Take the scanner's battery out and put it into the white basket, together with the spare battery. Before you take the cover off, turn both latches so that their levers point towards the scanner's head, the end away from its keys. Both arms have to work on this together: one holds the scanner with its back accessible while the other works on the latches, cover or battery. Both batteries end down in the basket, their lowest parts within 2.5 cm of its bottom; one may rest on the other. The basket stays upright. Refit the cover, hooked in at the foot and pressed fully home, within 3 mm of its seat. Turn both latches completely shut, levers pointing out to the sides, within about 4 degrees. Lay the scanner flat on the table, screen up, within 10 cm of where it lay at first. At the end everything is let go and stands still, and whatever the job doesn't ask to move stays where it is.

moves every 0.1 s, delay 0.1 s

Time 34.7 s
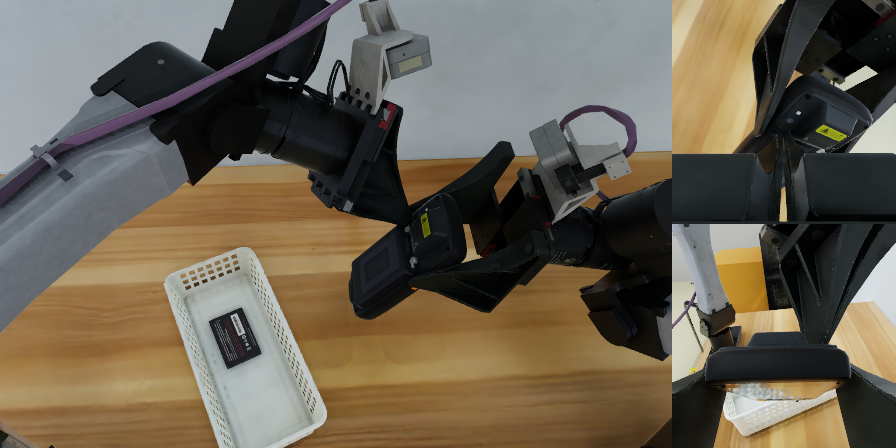C557 R520609314402478499497508600075 L521606323587550504532449420000

R499496500 L505496495528516501500
R500496500 L505497495528516501500
R500497500 L505497494527516501500
R500497499 L505498493527517501500
R500498498 L504499492527517501500
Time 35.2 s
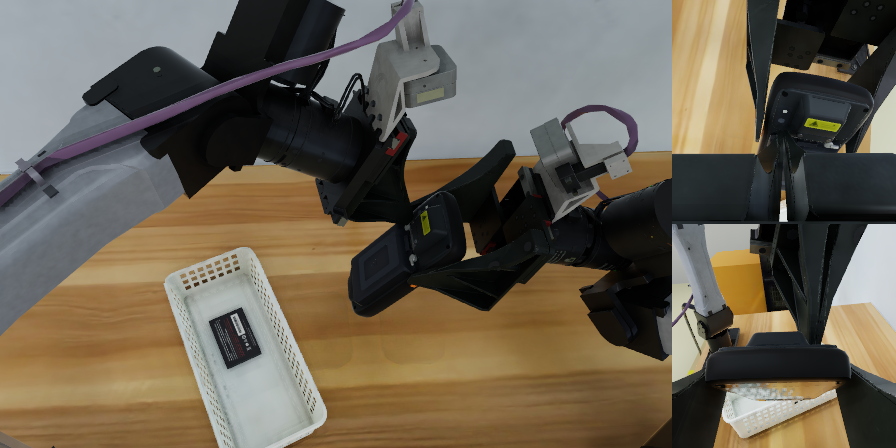C557 R520609314403477500498508600075 L522605322586550505518479404000

R500499498 L504501492526517501500
L504502493519514501500
L504502494511510501500
L504503495506506500500
L504503495503505500500
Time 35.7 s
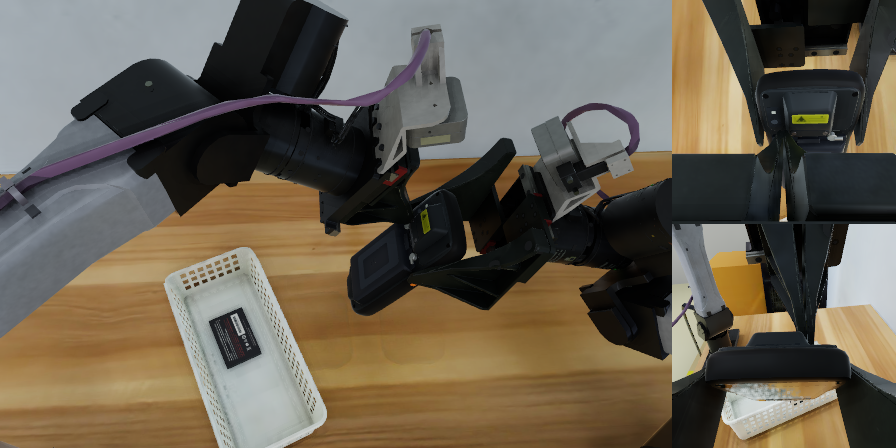C557 R519608314403477500498507600075 L522604321587549505505502400000

L504503495502504500500
L504503495501504500500
L504503495501503500500
L504503495500503500500
L504503496
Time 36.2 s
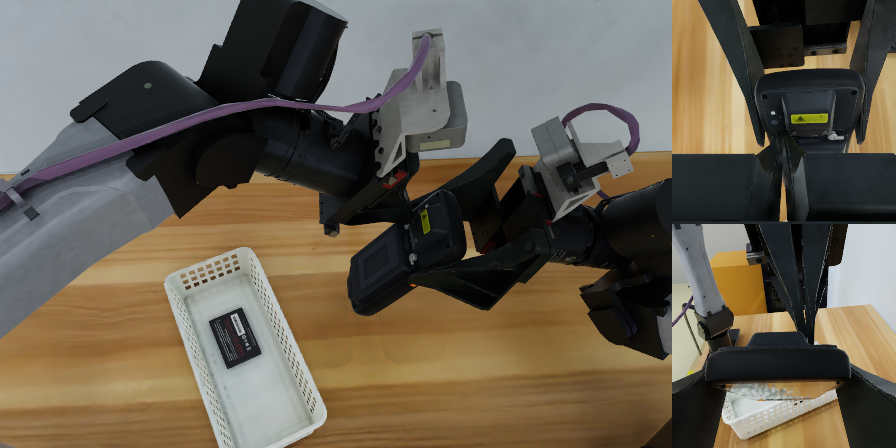C557 R519608314403477499498507600075 L522604321587549505504504400000

L504503496
L504503496
L504503496
L504503496
L500501496
L497499496
L491495496
L485491496
L484488497
R500501504 L486484499
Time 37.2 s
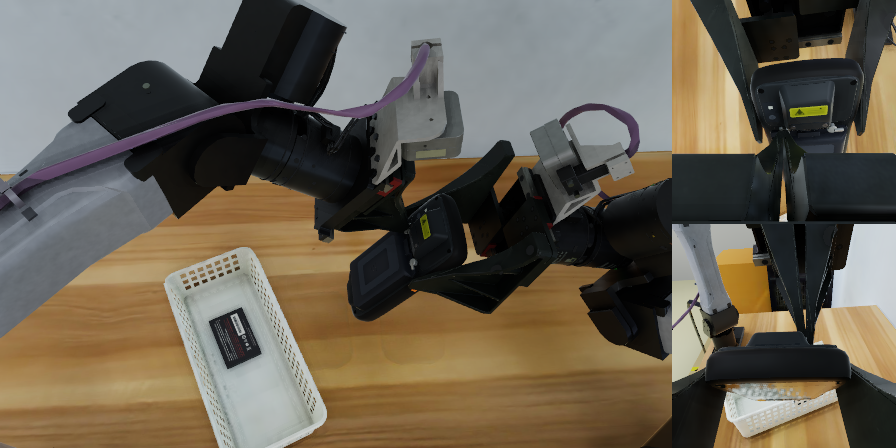C557 R519608313403477496495506600075 L520605319586551502501503400000

R501501506 L488484500517509499500
R501501506498503500490 L489485501532516499500
R501503505 L493484502545523498500
R501506504 L493485502551527499500
R500507503 L494487501554528500500
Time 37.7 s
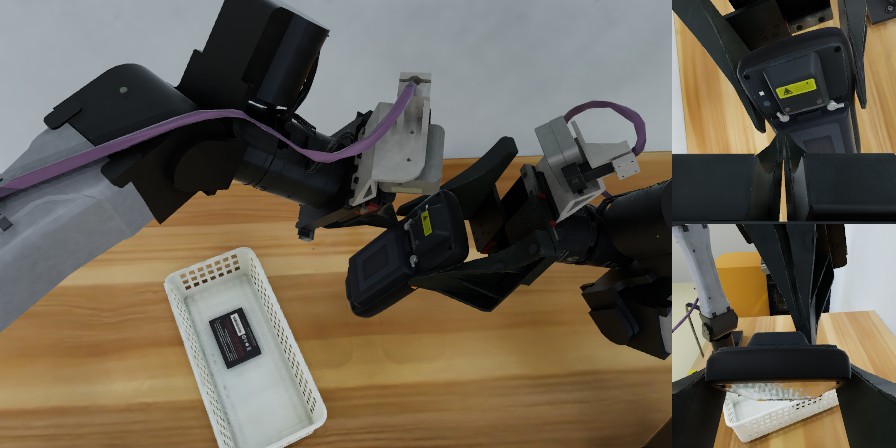C557 R519606313403476497496505600075 L518604319586551501484528405000

R500508502 L496489502555529500500
R500508501 L495492490547524500500
R500508501 L495493480537519499500
R500508501 L495492481525512499500
R500507501 L495491484520508499500
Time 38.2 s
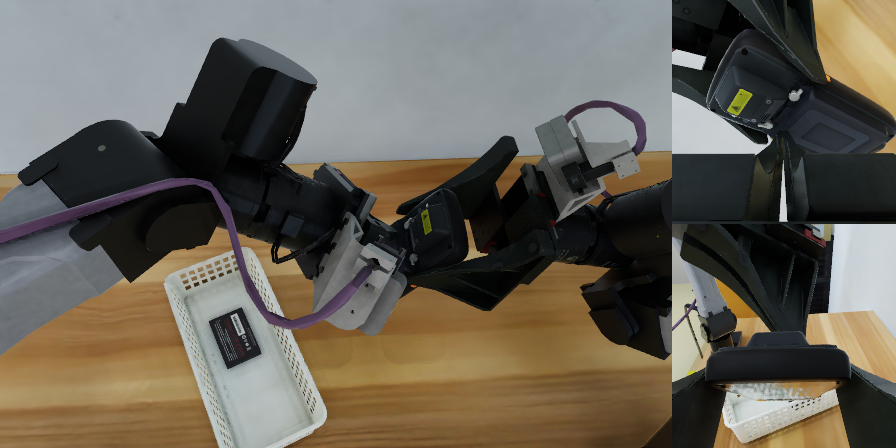C557 R519606313403476498496505600075 L517605314587550499458571443000

R500507501 L495495486516506499500
R500507501 L494498485514505500500
R500506500 L494495488512504499500
R500505500 L495493493509502499500
R501504500 L498494497506501499500
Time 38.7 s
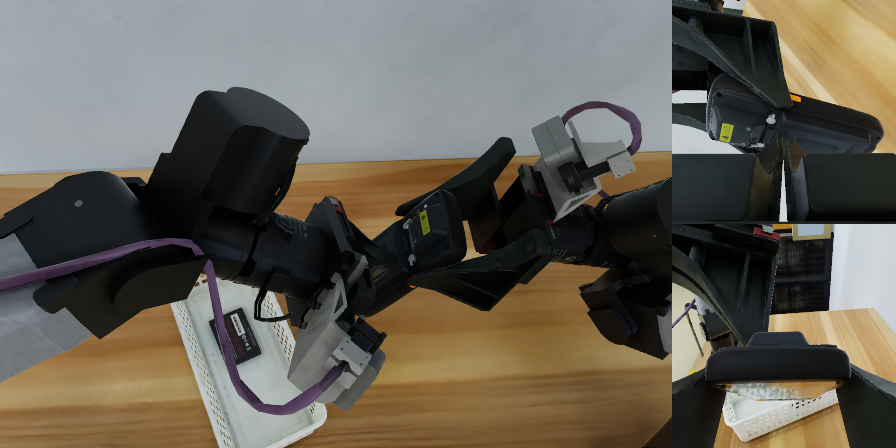C557 R519607313403477498496506600075 L517606307586550499454580461000

R500502500 L501496498504500499500
L502498499504499498500
L502499499503499499500
L501500499
L500497499
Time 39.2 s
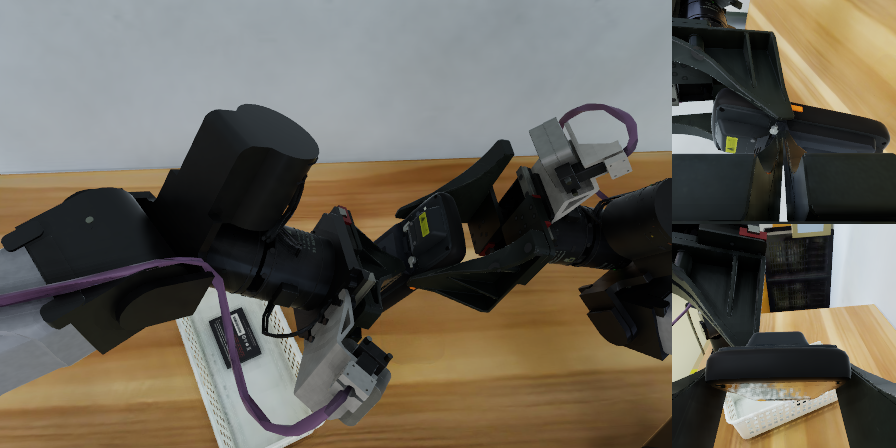C557 R519608313403477498497507600075 L519607306587550500453581466000

L500497499
R500498498 L499496499
R500498498 L499496498
R500498499 L499496498
R500498499 L499496498
R500498499 L499496499
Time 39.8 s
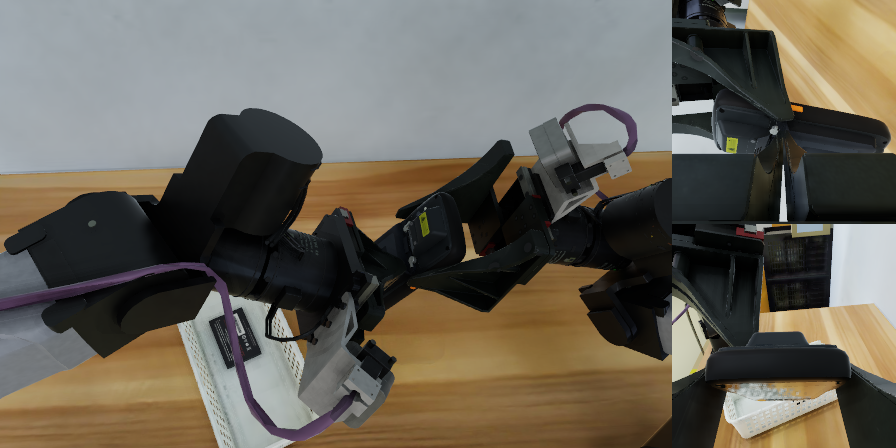C557 R519608314403477499497508600075 L519607306586550502453582466000

R500498499 L499496499
R500498499 L499497498
L499497499
L499497499
hold
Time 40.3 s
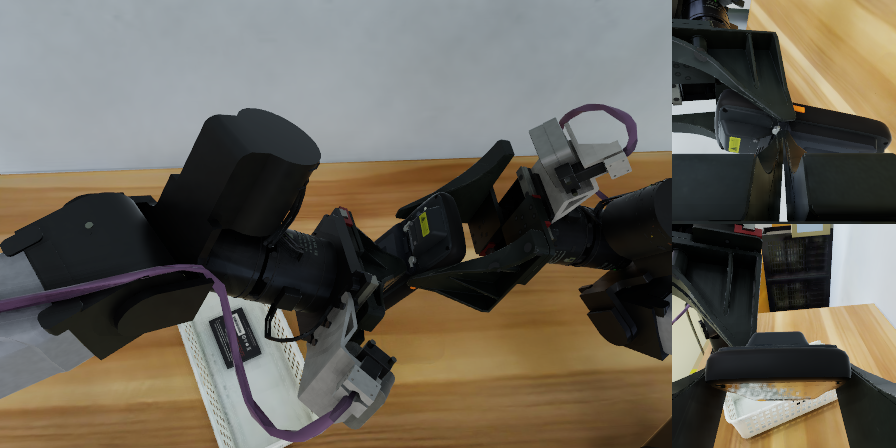C557 R519608314403477499497508600075 L519607306587550502454582466000

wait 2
L502499502
L505500503
L507501505
L509503505
L510505504
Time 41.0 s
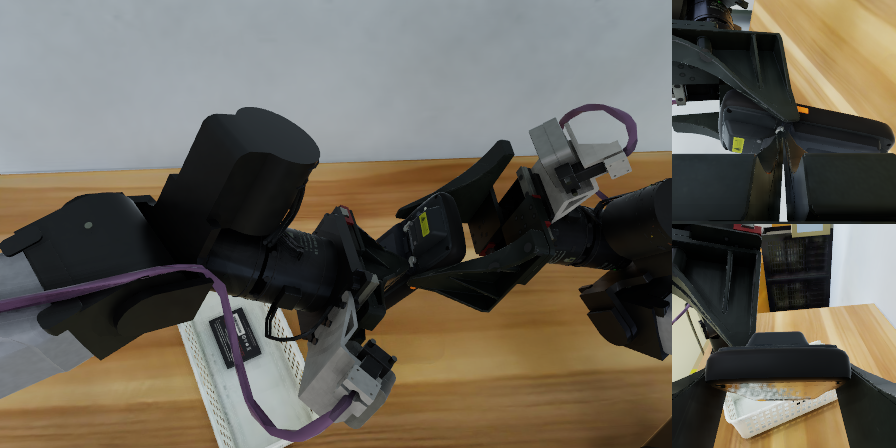C557 R519608314403477499497508600075 L519606306587549502455583466000

L509505503
L506504503
L506504503
L506504503
L506504503
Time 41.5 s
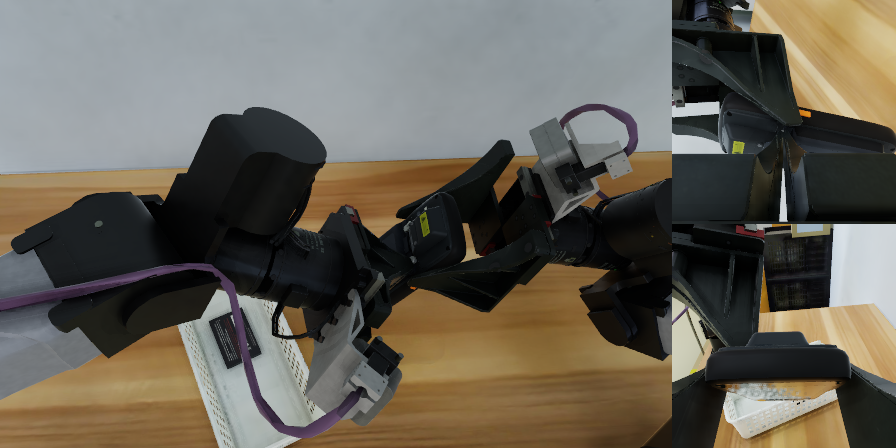C557 R519608314403477499497508600075 L520607307587548502455582466000

L506504503
L505504502
R499498500 L505503502
R499498499 L504503501
R499498499 L504503501
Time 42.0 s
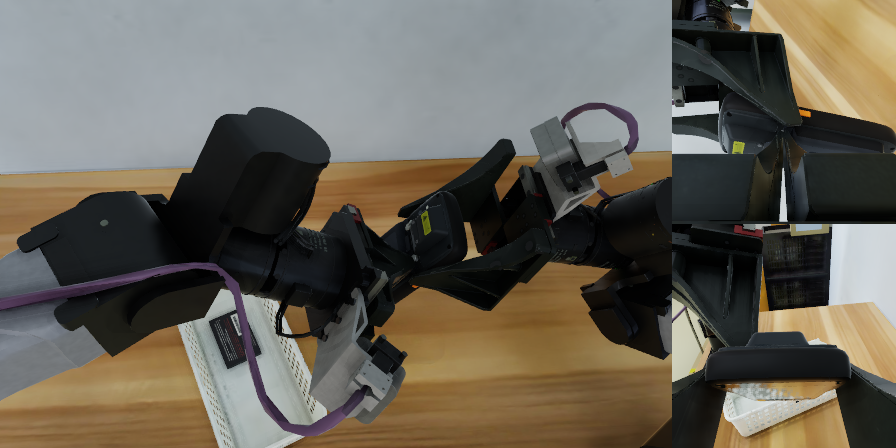C557 R520609314402478499497508600075 L521607307587549502455582466000

R499498498 L504503500
R499498498 L504503500
R499498498 L504503500
R499498498 L504503500
R499498498 L504503500
R498498498 L504503500
R498498498 L504503500
R499498499 L504503500
R499498499 L504502500492497501500
R498498498 L505501501485493500500
R498498498 L505499500480490500500
R498498498 L505499500477488499500
R498498498 L505499500476488499500
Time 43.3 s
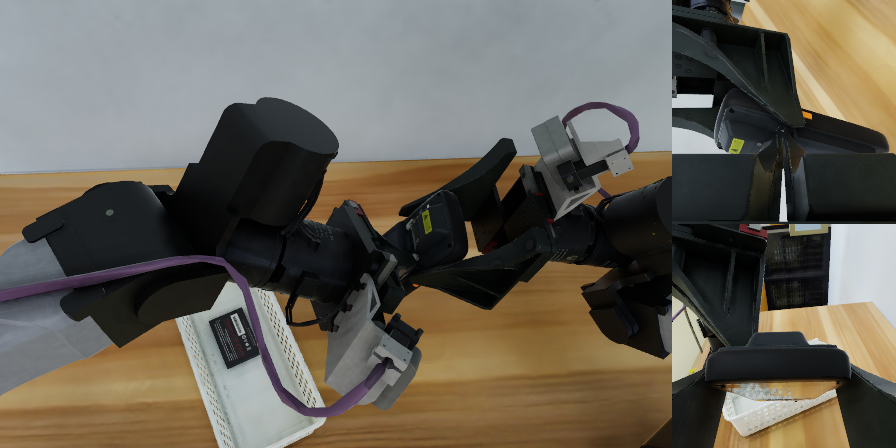C557 R520609314402478499498508600075 L521606308587549503458577452000

R498498498 L505499500475487499500
R498498498 L505499501475488499500
R498498498 L505498501475488498500
R498498498 L505498501475488498500
R498498498 L505498501474488498500
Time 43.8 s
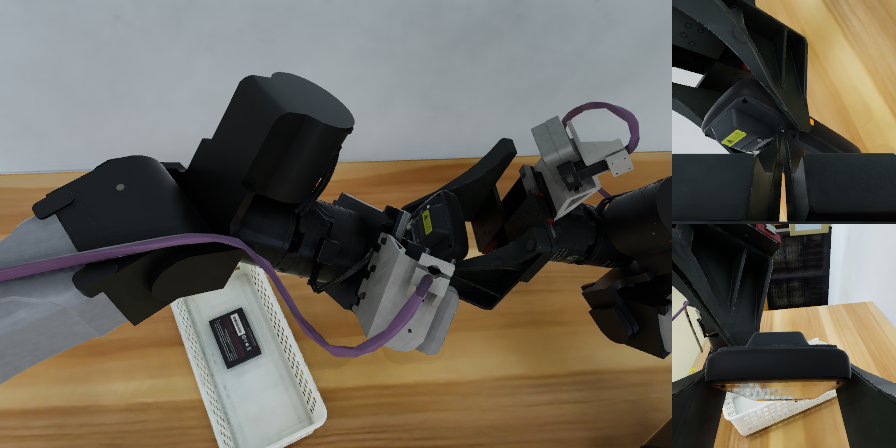C557 R520609314402478499497508600075 L522606309586550504470559425000

R498498498 L505498501474488498500
R498497498 L505498502474488497500
R498497498 L505498502474488497500
R498498498 L505498502474488497500
R498497498 L504499502474488498500
